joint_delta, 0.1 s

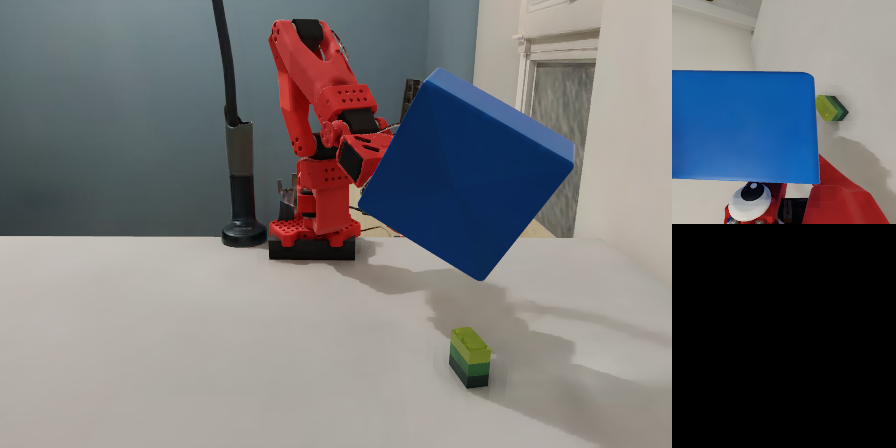R joints -35 -31 77 -20 13, 196 135 94, 74 51 -44, -24 -40 -88, 3. Camera 574 54 215, -95 -5 -30, -5 100 -1

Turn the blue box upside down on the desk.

R570511513466599497
